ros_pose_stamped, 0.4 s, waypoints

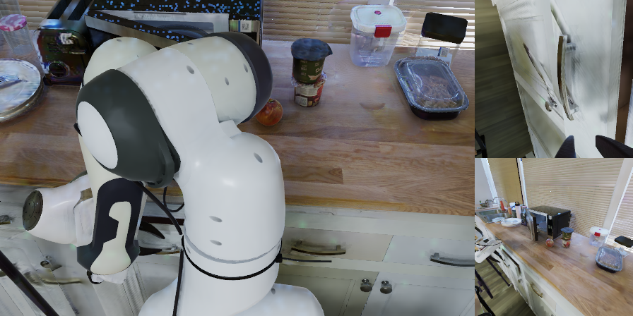R 313 195 -67, 37 -46 -81, 86 -14 48, 24. Camera -274 -27 833, 69 4 -72, 6 -100 0
pose: {position: {x: 0.3130, y: 0.1945, z: -0.0670}, orientation: {x: 0.756, y: 0.575, z: 0.010, w: 0.311}}
gripper: {position: 0.0242}

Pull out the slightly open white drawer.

pose: {position: {x: 0.3094, y: 0.2047, z: -0.0803}, orientation: {x: 0.729, y: 0.600, z: 0.011, w: 0.329}}
gripper: {position: 0.0233}
